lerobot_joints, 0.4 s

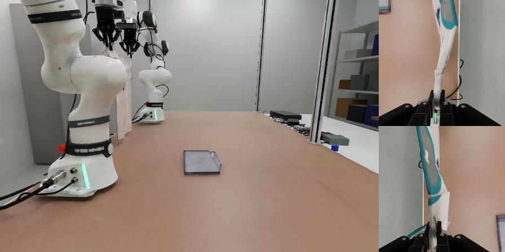R joints 77 -29 19 -117 8 98 3, -93 -100 488, 0 14 -99, 100 1 1, 12. L joints -89 -56 -14 -138 -9 96 -9, -100 233 487, 0 -24 -97, -100 -2 0, 12. Camera 331 -1159 340, -4 98 -21, 100 4 0
{"right_j1.pos": 77.3, "right_j2.pos": -29.2, "right_j3.pos": 18.8, "right_j4.pos": -117.4, "right_j5.pos": 8.0, "right_j6.pos": 97.8, "right_j7.pos": 3.3, "right_grip.pos": 14, "left_j1.pos": -88.9, "left_j2.pos": -56.5, "left_j3.pos": -14.2, "left_j4.pos": -137.8, "left_j5.pos": -9.3, "left_j6.pos": 95.8, "left_j7.pos": -9.2, "left_grip.pos": 13}

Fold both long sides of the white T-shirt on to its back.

{"right_j1.pos": 77.3, "right_j2.pos": -29.2, "right_j3.pos": 18.8, "right_j4.pos": -117.4, "right_j5.pos": 8.0, "right_j6.pos": 97.8, "right_j7.pos": 3.3, "right_grip.pos": 0, "left_j1.pos": -88.9, "left_j2.pos": -56.7, "left_j3.pos": -14.3, "left_j4.pos": -138.1, "left_j5.pos": -9.2, "left_j6.pos": 95.8, "left_j7.pos": -9.2, "left_grip.pos": 0}
